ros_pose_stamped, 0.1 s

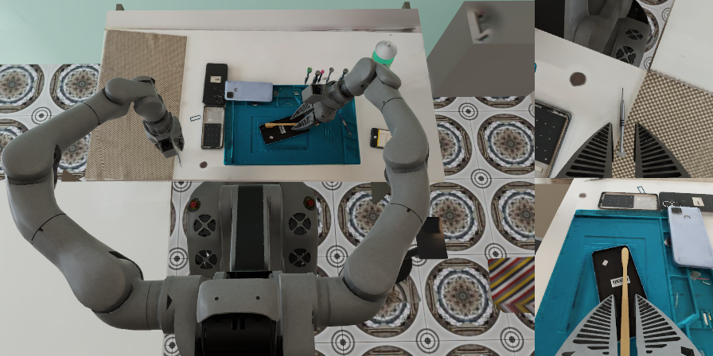R 582 -158 30, -4 56 -83, 100 6 0, 27. L 493 246 30, -1 0 -100, -33 94 1, 32. Camera -6 -43 1244, 31 -1 -95, -2 -100 1
right_pose: {position: {x: 0.5820, y: -0.1583, z: 0.0302}, orientation: {x: -0.656, y: -0.697, z: -0.198, w: 0.213}}
right_gripper: {position: 0.0274}
left_pose: {position: {x: 0.4933, y: 0.2461, z: 0.0304}, orientation: {x: 0.166, y: -0.986, z: -0.002, w: 0.003}}
left_gripper: {position: 0.0319}

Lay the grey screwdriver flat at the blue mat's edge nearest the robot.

right_pose: {position: {x: 0.5822, y: -0.1583, z: 0.0302}, orientation: {x: -0.655, y: -0.697, z: -0.198, w: 0.214}}
right_gripper: {position: 0.0282}
left_pose: {position: {x: 0.4983, y: 0.2455, z: 0.0308}, orientation: {x: 0.167, y: -0.986, z: -0.002, w: -0.001}}
left_gripper: {position: 0.0313}
